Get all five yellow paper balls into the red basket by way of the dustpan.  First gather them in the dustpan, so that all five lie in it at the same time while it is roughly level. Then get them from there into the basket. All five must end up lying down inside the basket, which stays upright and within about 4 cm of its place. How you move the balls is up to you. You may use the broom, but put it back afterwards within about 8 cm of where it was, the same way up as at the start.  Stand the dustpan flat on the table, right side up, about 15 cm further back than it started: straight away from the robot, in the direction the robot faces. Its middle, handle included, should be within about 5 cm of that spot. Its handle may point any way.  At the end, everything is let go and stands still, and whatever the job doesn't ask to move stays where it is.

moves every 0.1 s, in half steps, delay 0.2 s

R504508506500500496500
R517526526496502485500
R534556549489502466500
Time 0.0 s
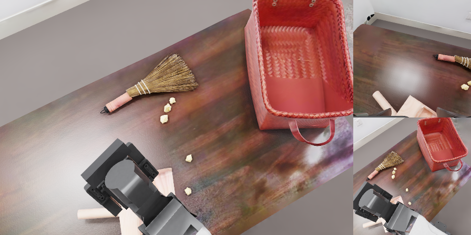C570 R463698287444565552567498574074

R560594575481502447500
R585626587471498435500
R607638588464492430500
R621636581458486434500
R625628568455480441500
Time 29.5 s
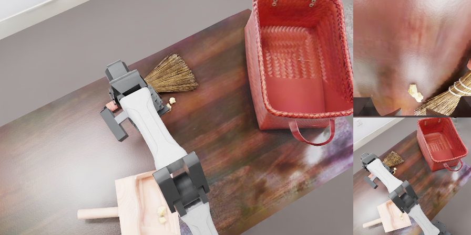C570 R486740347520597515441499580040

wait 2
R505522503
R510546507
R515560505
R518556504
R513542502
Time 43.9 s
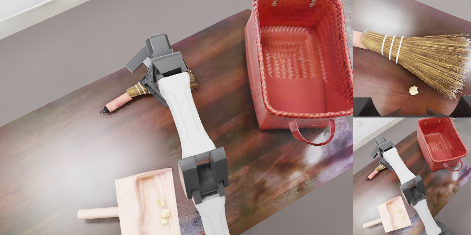C570 R493740351491596525568488573040

R498496499
R498496499
R498496499
R498496499
R498496499
R498496499
R498496499
R498496499
R495520506
R493544514
R494562513
R496580503492500498500
R499580493488500497500
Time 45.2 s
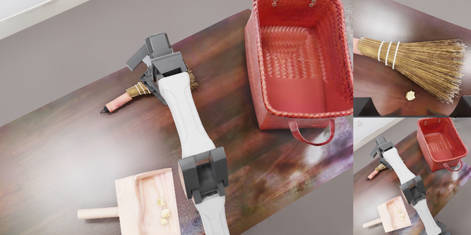C570 R492741355490595529568485572040

R501572489488498497500
R501554489490498498500
R500540491490498498500
R501536489490498498495
R500534491492498498495
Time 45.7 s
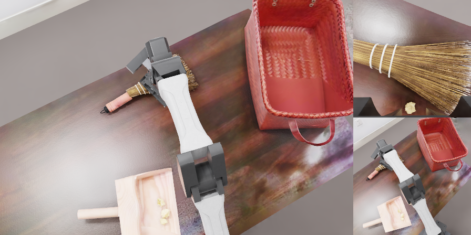C570 R492748356490595529568485572040

R499526493494500499495
R499522493494498499495
R499522493494498499495
R498518495496500498495
R499508497498500499495
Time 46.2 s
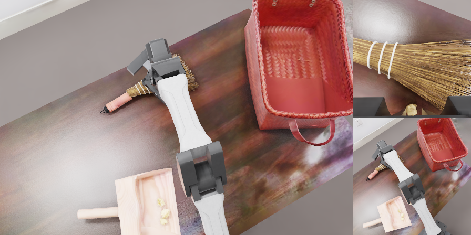C570 R492751355491596527568487572027

R501502498500500500495
R503502499500500500495
R501502498500500500495
R500502500500500500495
R501502498500500500495
